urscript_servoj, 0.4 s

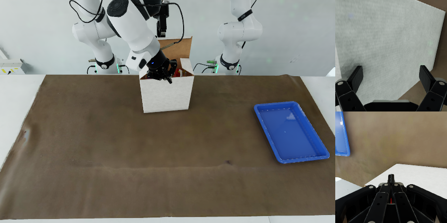R joints 18 0 12 -102 27 111 20, 475 -12 297, -6 45 -89, 5 -89 -45, 0. L joints -2 -48 -62 -124 -3 123 24, 263 -42 316, 70 4 -72, -71 -11 -70, 87. Camera 1041 -46 876, -58 3 -82, 2 100 2
servoj([0.3059, 0.0064, 0.2117, -1.7782, 0.4629, 1.9435, 0.3406]) # right
rq_move(254) # right
servoj([-0.0353, -0.8343, -1.0797, -2.1709, -0.0460, 2.1455, 0.4259]) # left
rq_move(2) # left

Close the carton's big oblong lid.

servoj([0.3082, 0.0060, 0.2134, -1.7780, 0.4727, 1.9659, 0.3047]) # right
rq_move(255) # right
servoj([0.0701, -0.7772, -1.1314, -2.2174, 0.0044, 2.2666, 0.4569]) # left
rq_move(0) # left
